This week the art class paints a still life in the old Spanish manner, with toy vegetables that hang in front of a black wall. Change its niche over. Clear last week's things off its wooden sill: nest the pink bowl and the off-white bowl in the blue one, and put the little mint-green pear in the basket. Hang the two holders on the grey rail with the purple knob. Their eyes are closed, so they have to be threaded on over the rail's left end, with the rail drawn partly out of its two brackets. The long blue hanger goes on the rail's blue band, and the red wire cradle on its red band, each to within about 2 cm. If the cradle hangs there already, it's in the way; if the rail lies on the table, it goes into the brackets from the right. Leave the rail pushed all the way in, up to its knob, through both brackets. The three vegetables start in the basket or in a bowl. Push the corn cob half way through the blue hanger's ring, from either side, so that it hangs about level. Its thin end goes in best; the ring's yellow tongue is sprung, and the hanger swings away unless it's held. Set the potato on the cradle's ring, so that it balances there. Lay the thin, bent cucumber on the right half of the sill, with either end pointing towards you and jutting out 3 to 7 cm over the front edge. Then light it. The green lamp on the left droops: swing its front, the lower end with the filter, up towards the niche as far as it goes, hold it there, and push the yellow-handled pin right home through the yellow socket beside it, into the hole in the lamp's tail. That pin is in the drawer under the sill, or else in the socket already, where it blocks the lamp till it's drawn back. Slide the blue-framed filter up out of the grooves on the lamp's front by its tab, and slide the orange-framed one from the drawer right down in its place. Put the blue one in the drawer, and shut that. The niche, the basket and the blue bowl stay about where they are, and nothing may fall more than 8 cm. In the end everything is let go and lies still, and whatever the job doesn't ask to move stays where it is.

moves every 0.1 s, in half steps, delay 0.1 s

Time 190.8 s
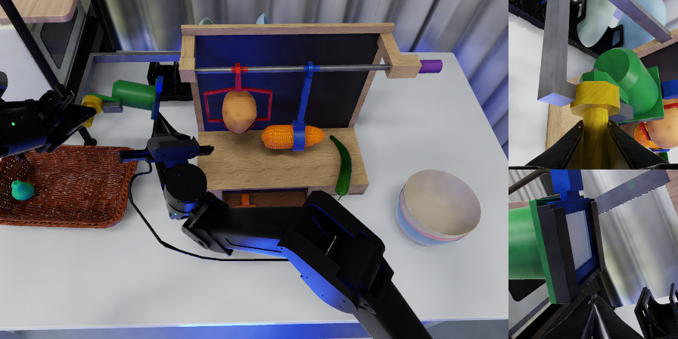C556 R455624362465478591581541541000 L434607346545550574570429505015

R513514447 L500504506500498500516
R510512457 L500504506500500500516
R512512471495498490514 L502504504500500498513
R517512479491496481506 L506520496492502498500
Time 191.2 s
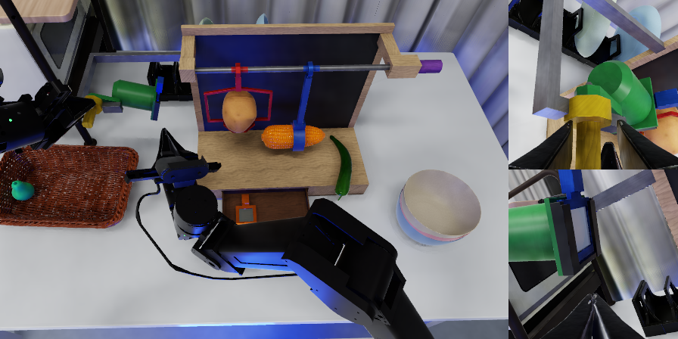C556 R459625354464478591581542542001 L434605347544547576571430503029

R525516479486494469506 L499514486492500498500
R531522478480490461500 L493510478492500498500
R537528476476490457507 L490504455492500502500
R537530474476488457505 L493504438490502503500
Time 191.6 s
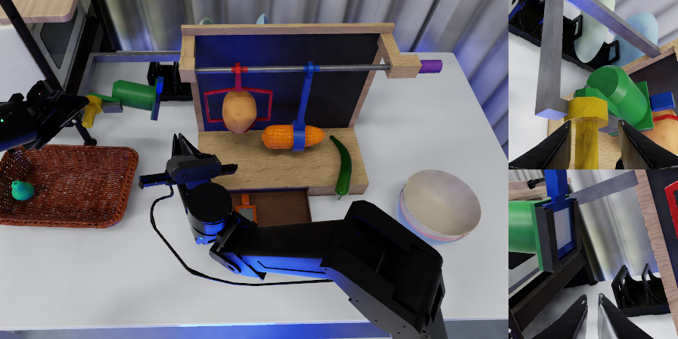C556 R466625351461491591586532540008 L432602346542546578572430502030

R538532472474488459508 L506512422487504513500
R538532472472488460506 L519522417487504521500
R525528477480492471500 L517530437487502517500
R525530479479492473506 L517534437487500521500
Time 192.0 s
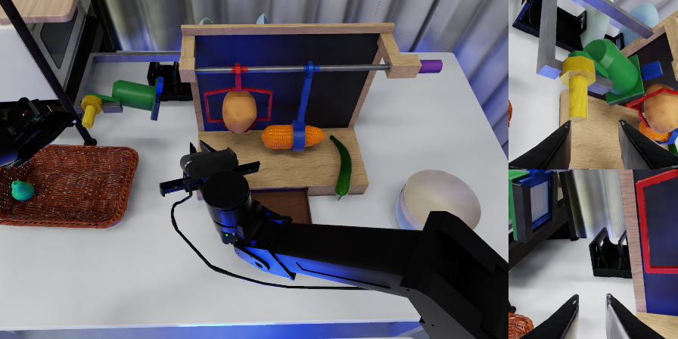C556 R475627347457512589589519541016 L432598333538548579579438500030

R529530476475490473506 L520538429487498525500
R529522478477492475500 L520534433487500523500
R533522476473492474506 L527534443486498527500
R538528470468490470505 L539538448488498533500
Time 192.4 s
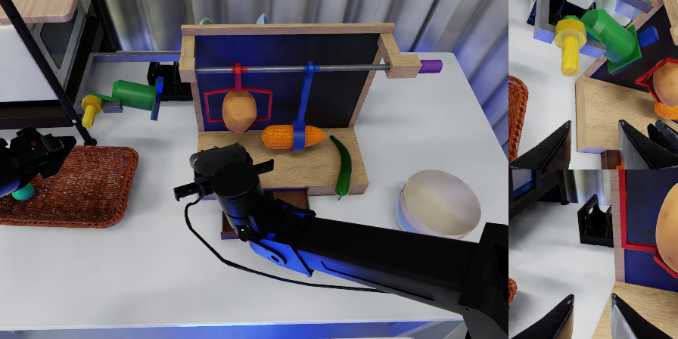C556 R481629345457529585590510542023 L435598323529553580587451501030

R546524468464490470508 L554532469492496538500
R546524468463490472506 L558528495492492540500
R531524474473492480500 L538528506490492530500
R532522472473494482506 L535526516494492530500
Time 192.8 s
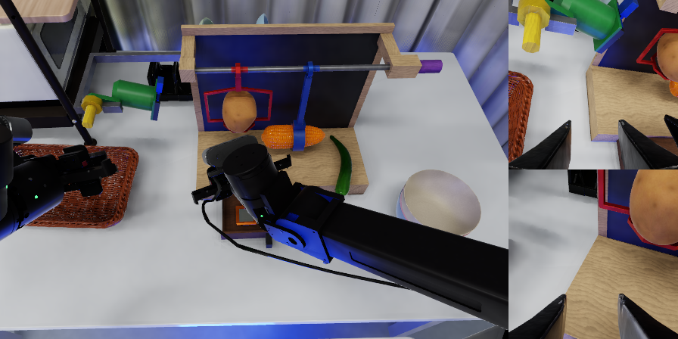C556 R489631341460550576589504545031 L447599319518557580595470500030

R536520470469494480506 L547522523496494534500
R531514476473496484500 L541524520496496528500
R535516474471496484506 L526524533498496530500
R540520468465494482505 L519516551500496536500
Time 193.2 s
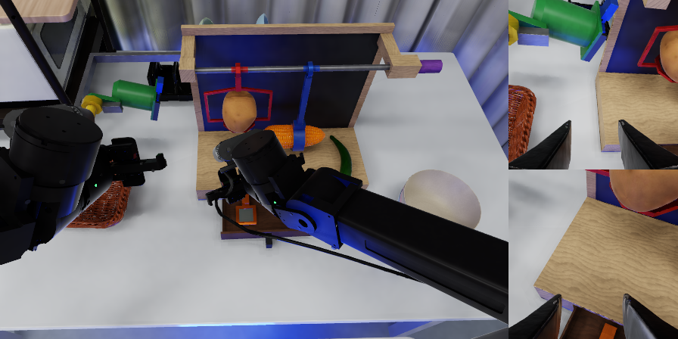C556 R495633338464565567589502546038 L455599324507557582599485501030

R532516472471496484500 L518520543498498530500
R532516472471496484506 L512524545498500532500
R534518470469496484506 L509518557502500534500
R536518472471496486500 L509520557502498532500
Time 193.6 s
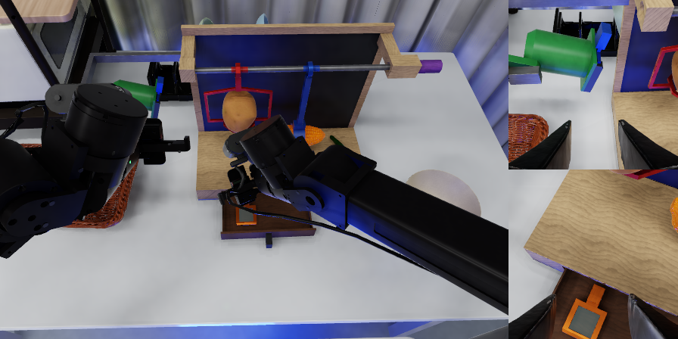C556 R501633335469577555588503547045 L458598335497554584600502503030

R534520470471496486506 L507522552500498530500
R532518472471496486505 L505518550500498528500
R530516472471496486500 L505518548501498526500
R521514475476498491500 L504522532497500522500
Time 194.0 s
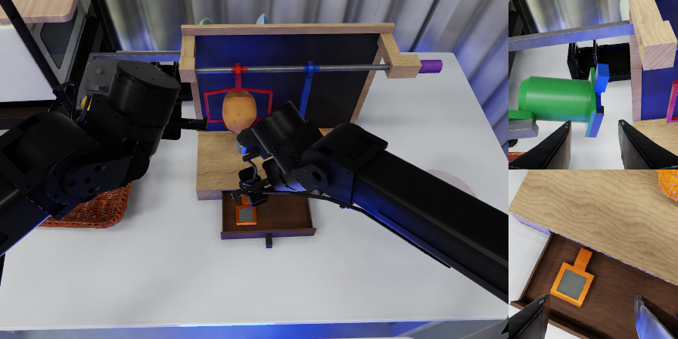C556 R507635333473586544589504546051 L459597345488549587599515505030

R522514473476498491506 L505520524497500518500
R525512475476498491506 L503522520497500516500
R525512475476498491500 L505522518497500516500
R521512475478498493500 L503524514495500514500
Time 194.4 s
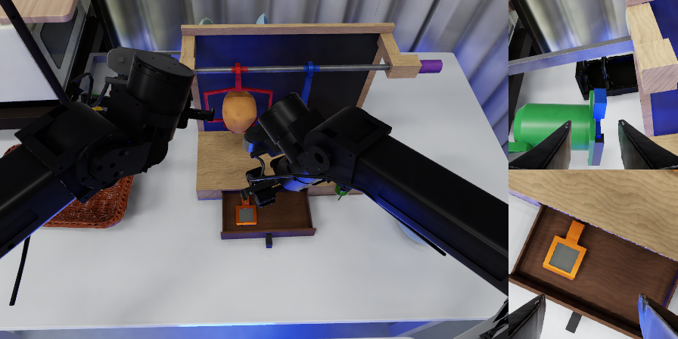C556 R512636331478592532589505546056 L461597352483544588597525506030

R515510477482498495500 L503524510495500512500
R515508479482498495500 L502524504494498508500
R513508479482498495500 L502526498492500508500
R515510479482498493500 L500528496492500506500
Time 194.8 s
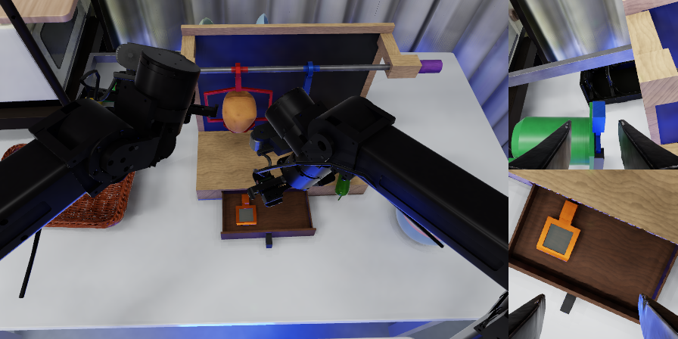C556 R515636329480595524589507545056 L461597354481542589596528507030

R513508479484498493500 L500528494492500506500
R509506480488498495500 L500530494492500506500
R503504484492498498500 L500532494490500505500
R501504486492498498500 L500532494490500505500
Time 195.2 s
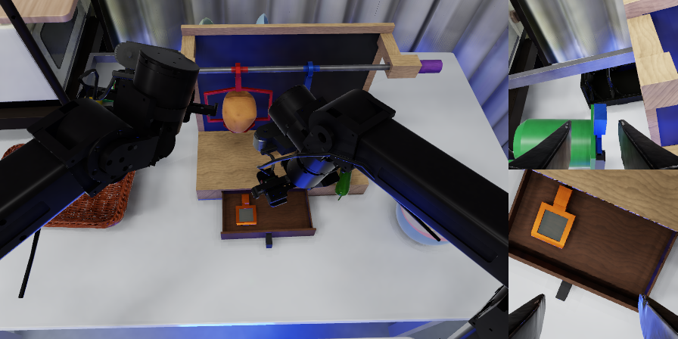C556 R517637328482597519589507544056 L461596354482542589596528507030

R501504486494498498500 L502532494490500505500
R501504484494498498500 L502532494490500505500
R503504484494498498500 L502532494490500507500
R501504486494498498500 L502530494490500505500
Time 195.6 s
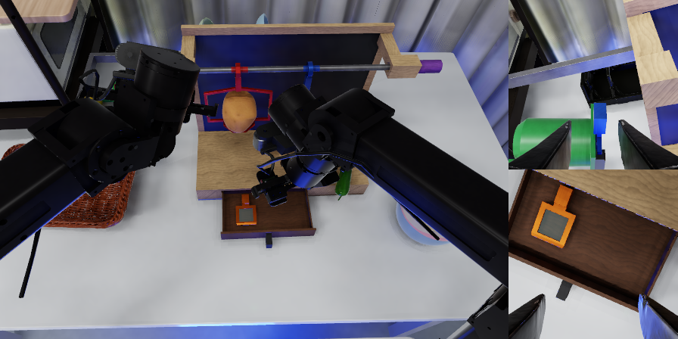C556 R517637328482597519589508544056 L461597354481542589596528507030

R501504486494498498500 L500530494492500506500
R501504486494498498500 L502528494492500506500
R501504484494498498500 L502530494492500506500
R501504486494498500500 L502532494490500505500
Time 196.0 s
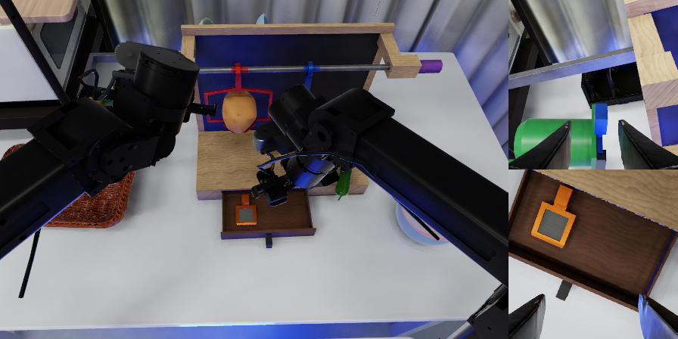C556 R517637328483597519589507544056 L461597354481542589596528507030

R501504488 L502530494490500505500
R501504490 L502530494490500505500
R500502492 L502530494490500505500
R500500492 L502530494492500506500
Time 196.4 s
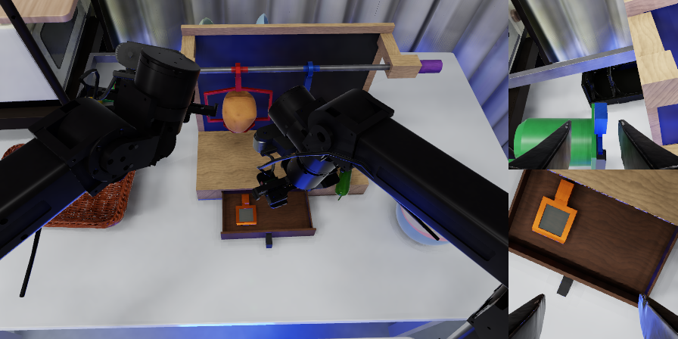C556 R517637328483597517589508545056 L461597354481542589596529507030

R500500492 L502530494492500506500
R500500492 L502530494492500506500
R500500492 L502532494490502505500
R500500492 L502532494490502505500
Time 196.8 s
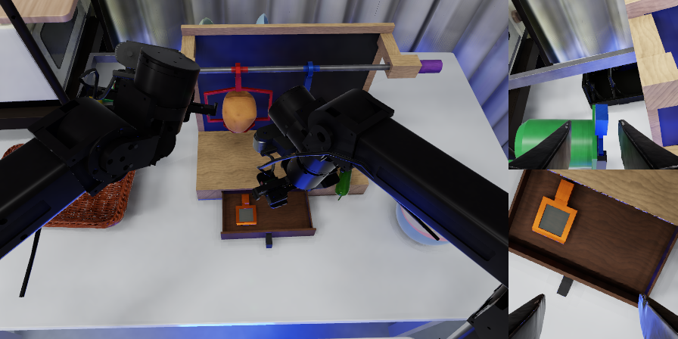C556 R517637328482597517589508545056 L461596354481542589596528507030

R500500492 L502532494490502505500
R500500494 L504534494490502505500
R500500496 L504534494490500505500
L504534494490500505500
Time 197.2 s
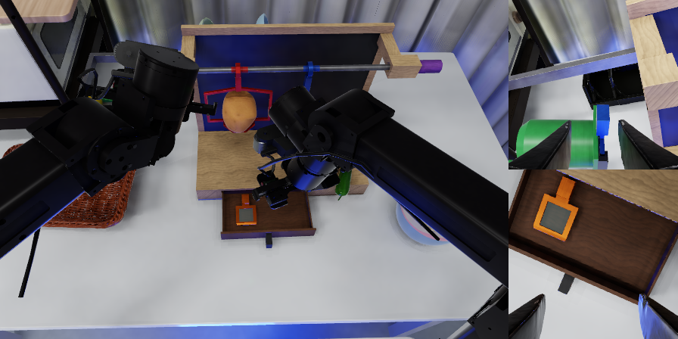C556 R517637327482597517589508545056 L460596354481542589596528507030

L504534494490502505500
L502532494490502505500
L504532494490502505500
L504534494490500505500
L504534494490500505500
L504532494490502505500
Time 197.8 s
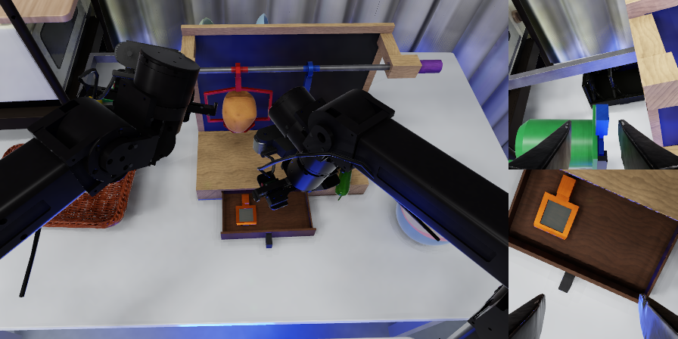C556 R517637327483597516589509545056 L461596354481542589596529507030

L502530494490502505500
L502530494490502505500
L502532494490500505500
L504532494490500505500
L502536500490502503500
L500540504490502503500
L499544510490502503500
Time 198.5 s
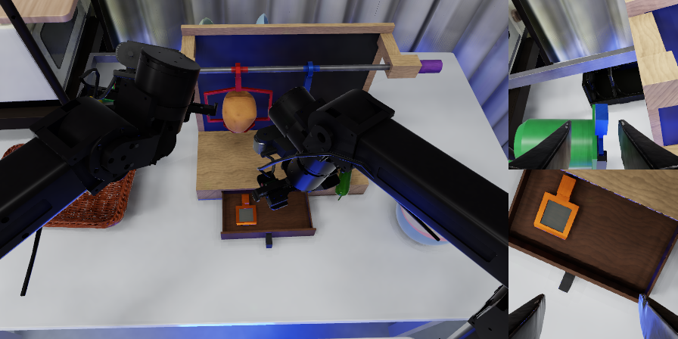C556 R517637327482597516589509545056 L460597355481542589596528507030

L501546510488502503500
L503546510488502503500
L504544508488502503500
L504538502490502503500
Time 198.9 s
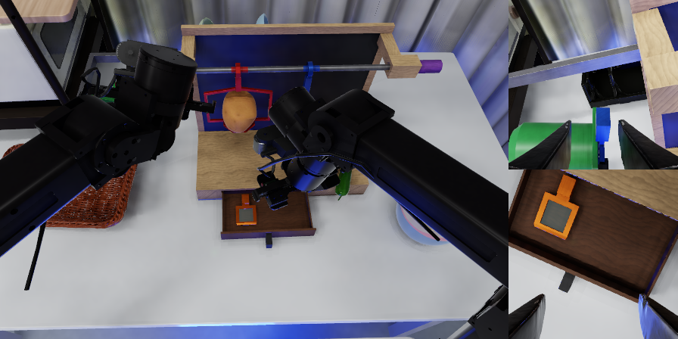C556 R517637327482597516589509545056 L460599358481543588596528507030

L504538502490502503500
L504540504490502503500
L502542506488504503500
L504540500488504503500
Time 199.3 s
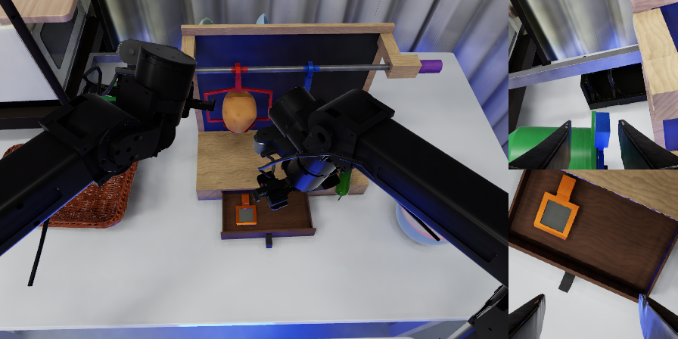C556 R517637327482597516589509545056 L459600359481543588596528507030

L504536496490502503500
L506536494490502505500
L506536494490502505500
L506536494490502505500
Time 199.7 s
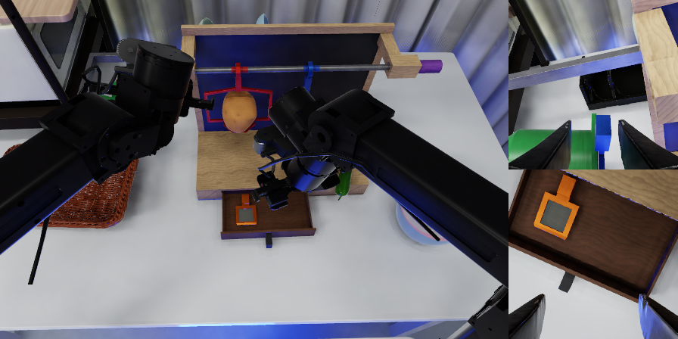C556 R517637327482597516589509545056 L459601360481543588596527507030

L506536492490502505500
L504536492490502505500
L504536492490502505500
L504534494490500503500
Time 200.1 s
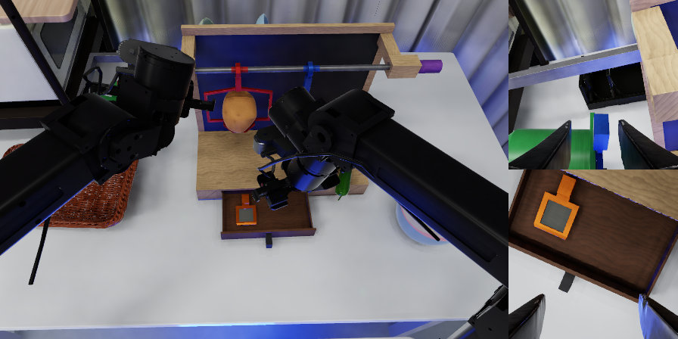C556 R517637327482597516589509545056 L459601360482543588596528506030

L504532494490500503500
L504534494490502503500
L502530492490502503500
L504530494490502503500
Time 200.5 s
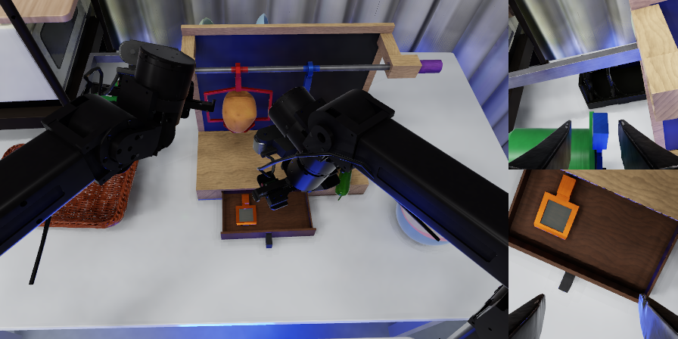C556 R517637327482597516589509545056 L459601360482543588596528506030

L504534494490502505500
L504534494490500505500
L504532494490500503500
L504532494490500503500
L504532492490502503500
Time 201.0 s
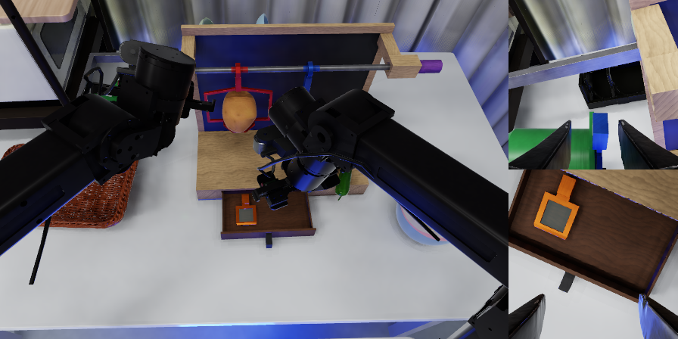C556 R517637327482597516589509545056 L459601360481544588596528506030

L502532492490502503500
L504532492490502503500
L504534494490502505500
L504536494490502505500
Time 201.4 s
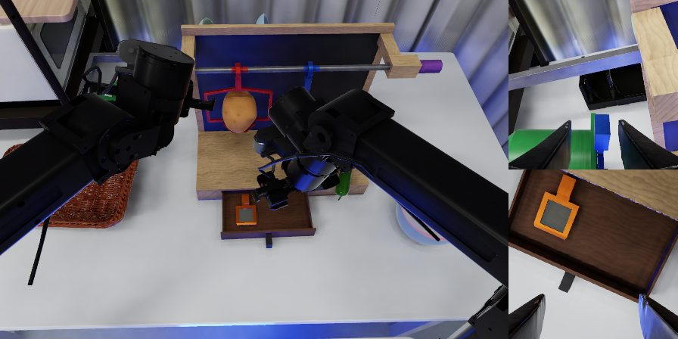C556 R517637327483597516589509545056 L459601360482543588596528506030

L504534494490500503500
L504540498488500505500
L502544500488500505500
L502550506486502505500
L499552510486502505500
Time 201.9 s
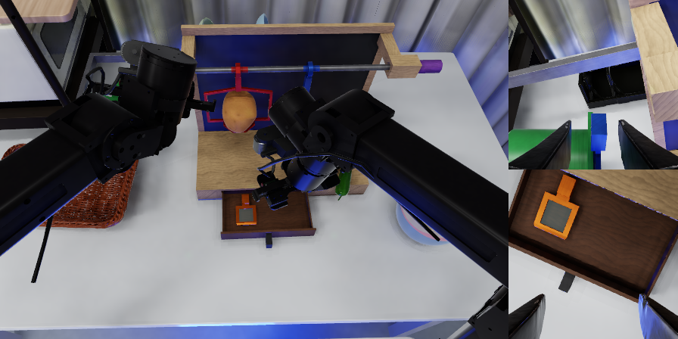C556 R517637327483597516589509545056 L459602361481544588596528507030

L502554508486502505500
L504548506488502505500
L506540500490502503470
L504538496490502503470
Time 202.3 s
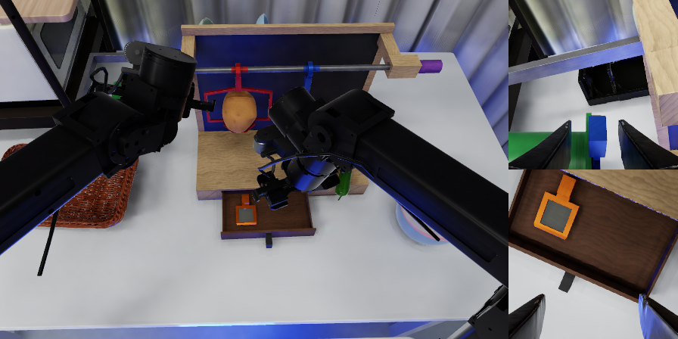C556 R517637327483597516589509545057 L459605364480545587595529506024

L504534494490502503483
L504534492488502503491
L504534492488502503491
L504534492488502503491
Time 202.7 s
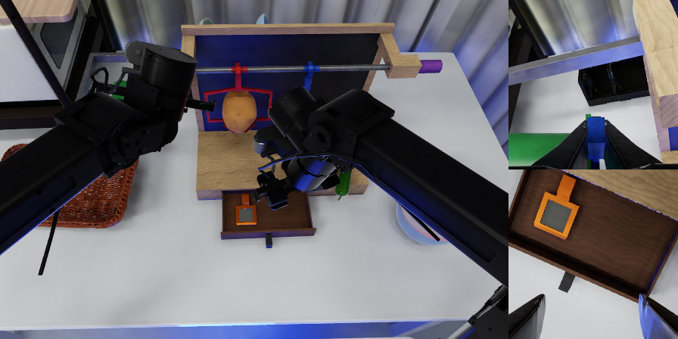C556 R517637327483597516589509545057 L459605364480545587595529506010

L504534494490502503491
L504534494490502503491
L508522494490502503491
L510510495492502504491
L514494497492502504491
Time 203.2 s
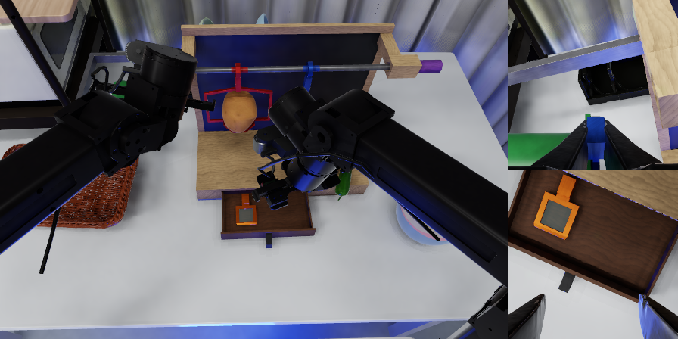C556 R517637327483597516589509545057 L459605364480546586595530506010

L516476497
L516466499
L516466499498500500491
L514474497
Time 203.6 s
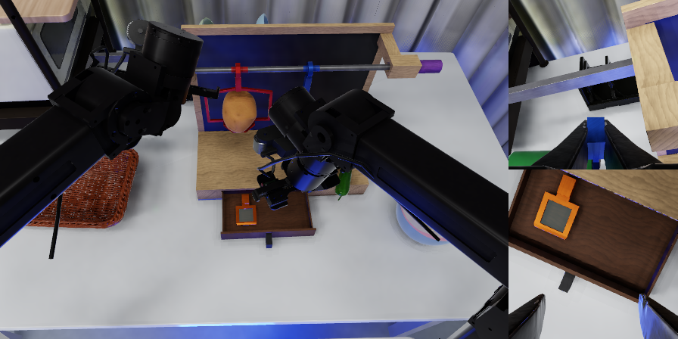C556 R517637327483597516589509545057 L461598364481547586595530505010

L514480497
L508490496496498502491
L504498496
L502508498496498504491
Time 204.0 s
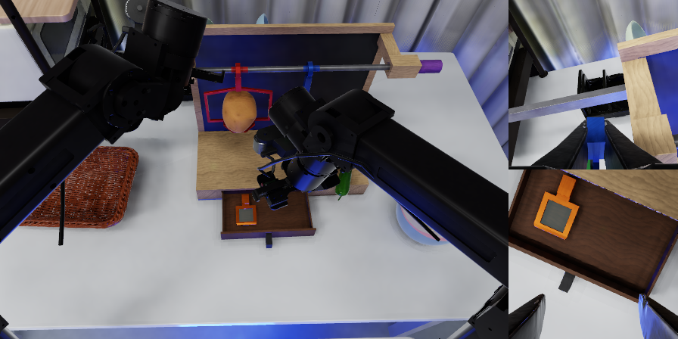C556 R517637327483597516589509545057 L463590364482545587596529505010

L502514496496500504491
L502518496496500504491
L502518498494500504491
L504518498494500504491
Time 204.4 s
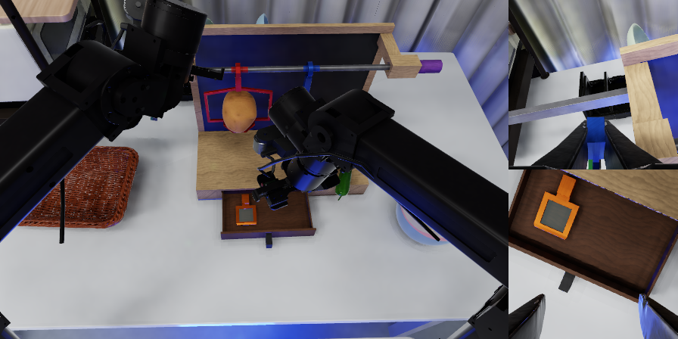C556 R517637327483597516589509545057 L463589364482545587596529505010

L504520498494500504491
L502518496
L502518496
L502518496
L502518496
L502518496
L502518496
L502518496
L502518496
L502516498
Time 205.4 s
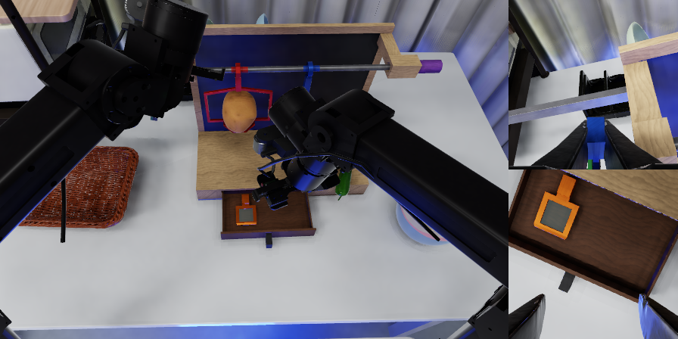C556 R517637327483597516589509545057 L463590364481546587596529505010

L502516498
L502516498
L502514498
L502514498
L502514498
L502514498
L502514498
L500512498
L500510498
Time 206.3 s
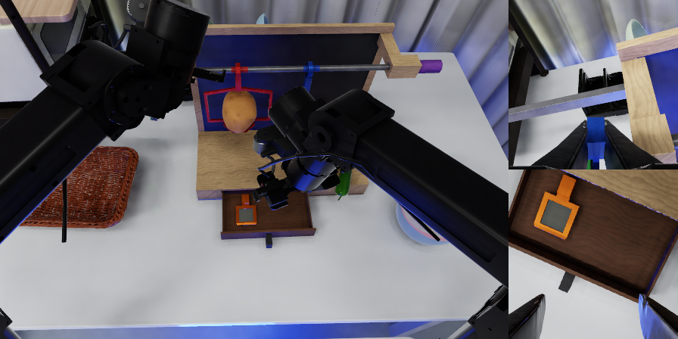C556 R517637327483597516589509545057 L463590364481546587595530505010

L500510500
L500508500
L500508500
L500508498
L501506484
L502504470
L505504446500500502491
